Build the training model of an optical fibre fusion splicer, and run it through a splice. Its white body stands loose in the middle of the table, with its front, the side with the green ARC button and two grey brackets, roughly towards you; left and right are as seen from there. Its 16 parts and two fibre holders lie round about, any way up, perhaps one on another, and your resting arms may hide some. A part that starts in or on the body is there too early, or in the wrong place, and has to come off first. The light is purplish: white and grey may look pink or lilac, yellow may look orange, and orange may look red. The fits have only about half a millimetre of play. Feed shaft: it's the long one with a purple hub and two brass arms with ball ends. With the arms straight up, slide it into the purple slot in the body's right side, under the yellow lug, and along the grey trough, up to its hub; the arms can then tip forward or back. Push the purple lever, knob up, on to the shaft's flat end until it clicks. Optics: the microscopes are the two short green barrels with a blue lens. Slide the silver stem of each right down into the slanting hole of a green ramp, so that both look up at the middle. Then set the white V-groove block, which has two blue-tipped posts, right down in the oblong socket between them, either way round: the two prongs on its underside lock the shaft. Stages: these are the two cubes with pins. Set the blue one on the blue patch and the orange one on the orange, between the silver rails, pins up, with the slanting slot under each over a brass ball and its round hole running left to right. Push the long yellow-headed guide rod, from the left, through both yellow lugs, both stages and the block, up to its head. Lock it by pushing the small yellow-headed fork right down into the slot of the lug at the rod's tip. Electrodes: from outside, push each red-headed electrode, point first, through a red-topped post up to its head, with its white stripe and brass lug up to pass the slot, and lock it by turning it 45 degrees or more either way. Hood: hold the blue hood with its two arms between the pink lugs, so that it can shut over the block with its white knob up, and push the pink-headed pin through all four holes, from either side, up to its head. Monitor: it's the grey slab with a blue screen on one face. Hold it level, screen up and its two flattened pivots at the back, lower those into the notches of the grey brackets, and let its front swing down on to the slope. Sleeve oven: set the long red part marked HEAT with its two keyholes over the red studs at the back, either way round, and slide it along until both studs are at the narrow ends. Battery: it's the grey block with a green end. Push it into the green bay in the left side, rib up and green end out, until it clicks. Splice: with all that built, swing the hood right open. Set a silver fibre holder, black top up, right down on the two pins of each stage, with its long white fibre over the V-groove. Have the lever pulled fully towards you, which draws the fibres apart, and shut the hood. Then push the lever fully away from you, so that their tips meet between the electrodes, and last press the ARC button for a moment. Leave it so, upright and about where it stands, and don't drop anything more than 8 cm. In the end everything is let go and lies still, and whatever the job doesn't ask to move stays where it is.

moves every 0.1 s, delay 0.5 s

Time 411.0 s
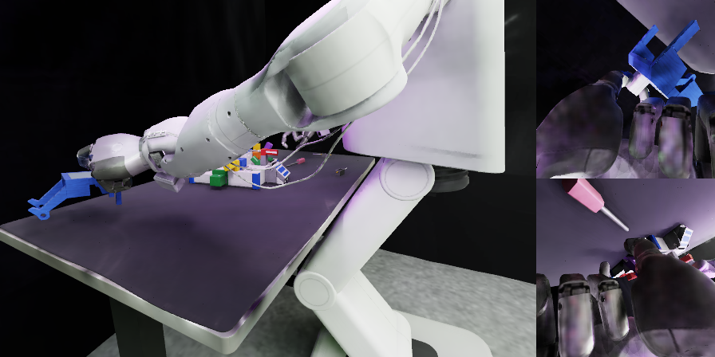C515 R529547535471588462583503444036e639481526 L412533392437549560428494430017e521488331

hold
hold
hold
R500503499500501499494
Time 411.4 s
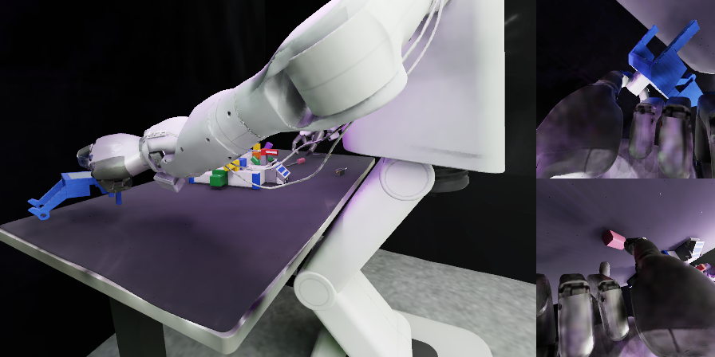C515 R537552541473589465579500438036e643482524 L412533392437549560428494430017e521488331

R500506498500501500494
R499506497
R499506497
R499505498500501500500
R499504498
R499503499
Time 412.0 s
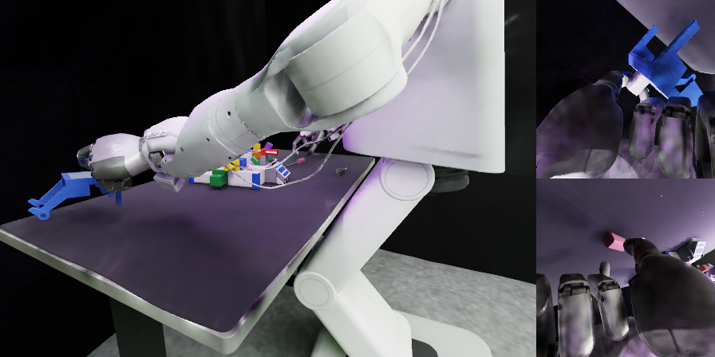C515 R537553540473590465578500438032e643482523 L412533392437549560428494430017e521488331

R500503500
R500503499
R499503499
R499503500
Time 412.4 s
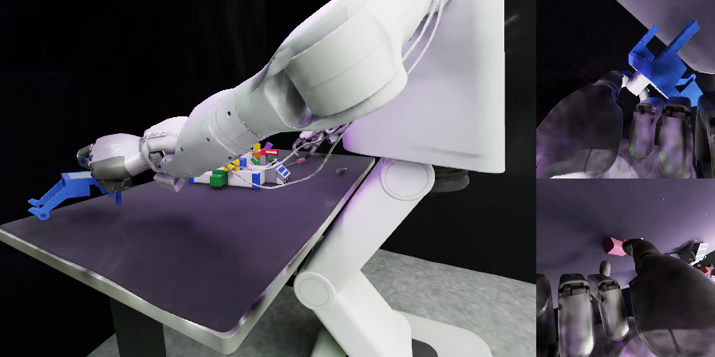C515 R536555539472589465578500437032e643484523 L412533392437549560428494430017e521488331

R499503499
R499503499
R500503500
R500503499
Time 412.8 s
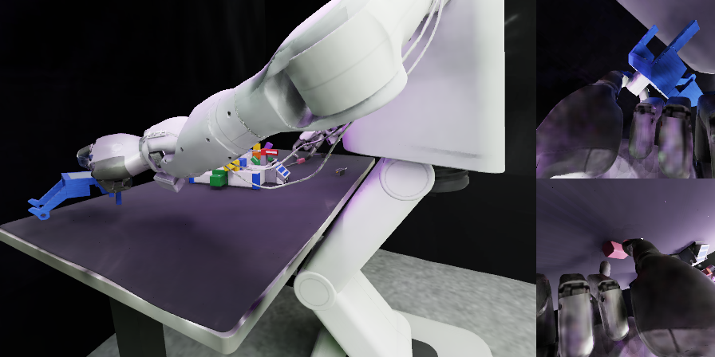C515 R536557539472590465578499437032e643485522 L412533392437549560428494430017e521488331

hold
R499502500
R499503500
R499502499
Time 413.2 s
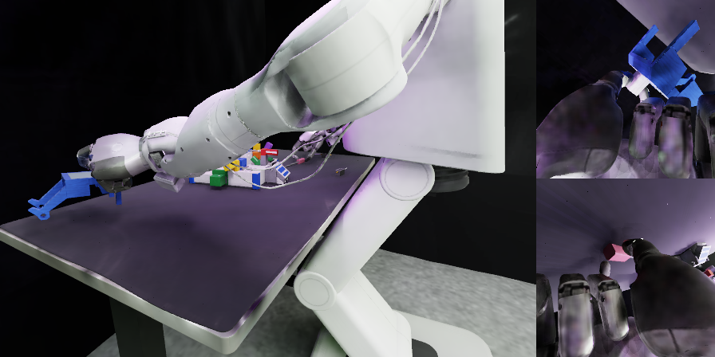C515 R536558539472590465578500437032e642486522 L412533392437549560428494430017e521488331

R500502500
hold
hold
hold
